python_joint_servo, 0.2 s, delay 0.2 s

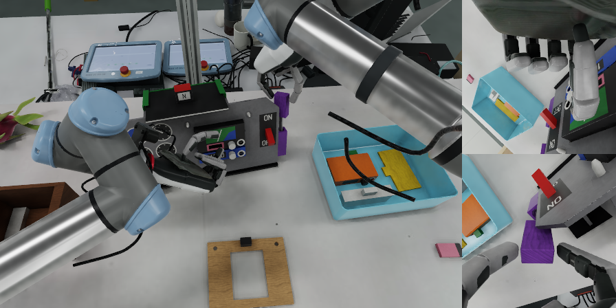R joints 65 -18 46 -224 -127 217, 758 -213 207, -19 -17 -97, 49 83 -25, 44, tips -6 73 238, -4 140 228, -24 81 150, -42 83 144, -64 89 139. L joints -42 -147 -80 39 128 267, 647 -39 156, 75 -65 -14, -39 -26 -88, 32, tips 5 87 231, 2 142 223, 19 91 151, 38 92 152, 53 88 141. Camera 216 -44 794, 53 -4 -85, -6 -100 1
right.servo_j([1.140, -0.307, 0.808, -3.916, -2.224, 3.781])
right.gripper.move(0.044)
right.move_thumb(-0.006, 0.073, 0.238)
right.move_index(-0.004, 0.140, 0.228)
right.move_middle(-0.024, 0.081, 0.150)
right.move_ring(-0.042, 0.083, 0.144)
right.move_little(-0.064, 0.089, 0.139)
left.servo_j([-0.726, -2.558, -1.397, 0.674, 2.238, 4.662])
left.gripper.move(0.032)
left.move_thumb(0.005, 0.087, 0.231)
left.move_index(0.002, 0.142, 0.223)
left.move_middle(0.019, 0.091, 0.151)
left.move_ring(0.038, 0.092, 0.152)
left.move_little(0.053, 0.088, 0.141)

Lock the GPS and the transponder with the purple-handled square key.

right.servo_j([1.136, -0.314, 0.811, -3.912, -2.220, 3.784])
right.gripper.move(0.054)
right.move_thumb(-0.006, 0.074, 0.238)
right.move_index(-0.004, 0.139, 0.228)
left.gripper.move(0.040)
left.move_thumb(0.005, 0.088, 0.231)
left.move_index(0.002, 0.141, 0.223)
left.move_middle(0.018, 0.091, 0.151)
